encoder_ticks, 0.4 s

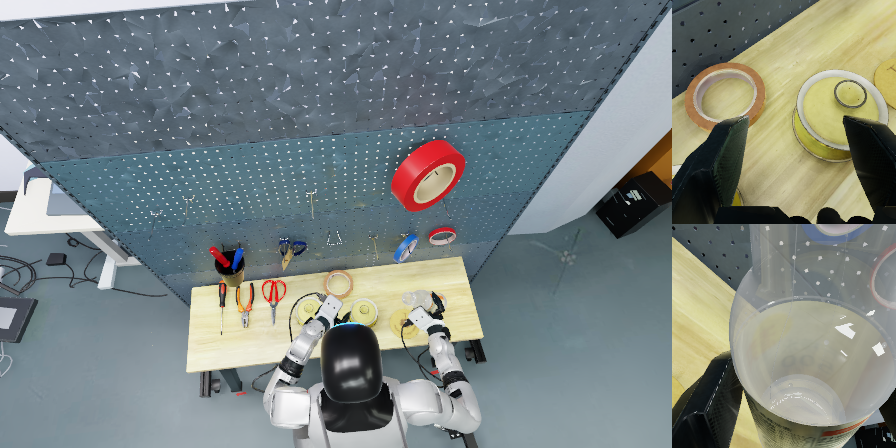R joints -2 -40 9 5 -3 -5 -5, 311 -247 144, 96 8 -27, 25 -70 67, 63. L joints -27 21 -22 -20 -16 53 -11, 303 15 134, 63 -54 -57, -65 -76 1, 56. Camera -92 25 1321, 51 -1 -86, -5 -100 -2
2022,1594,2155,2103,2014,1991,1991,63,1744,2291,1795,1819,1867,2653,1924,56

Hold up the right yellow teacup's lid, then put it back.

2022,1594,2155,2103,2014,1991,1991,22,1704,2279,1735,1872,1881,2620,1893,56
